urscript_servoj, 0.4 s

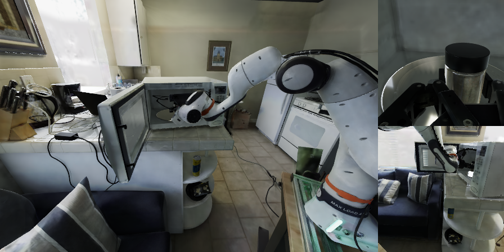R joints 0 37 -4 -88 -116 139 -48, 849 -158 707, 74 -65 -17, -66 -75 1, 45. Camera 323 587 982, 45 -79 -41, -86 -50 2
servoj([-0.0077, 0.6453, -0.0771, -1.5382, -2.0291, 2.4288, -0.8362])
rq_move(124)

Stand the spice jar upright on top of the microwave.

servoj([0.0784, 0.4544, -0.0771, -1.8093, -2.0468, 2.2988, -0.7569])
rq_move(243)
